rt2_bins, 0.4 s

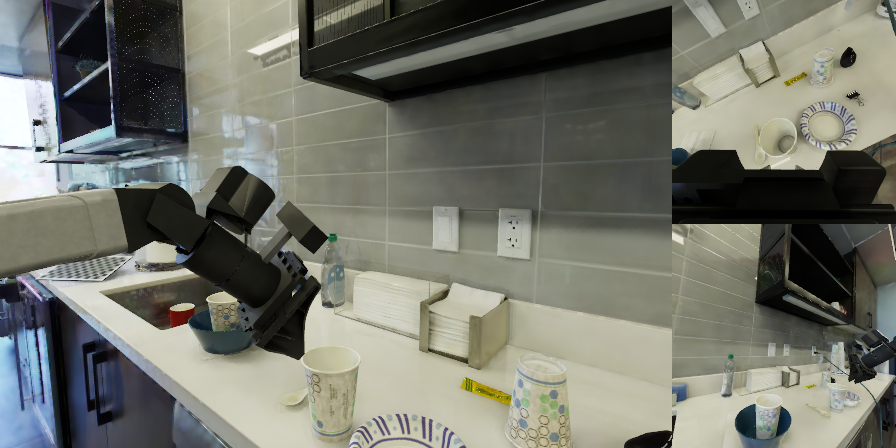R 331 20 162, 78 -6 -63, -28 -92 -26, 36. Camera 64 -376 370, 66 74 -10, 75 -66 -1

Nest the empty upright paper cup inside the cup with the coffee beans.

0 127 120 127 128 127 127 131
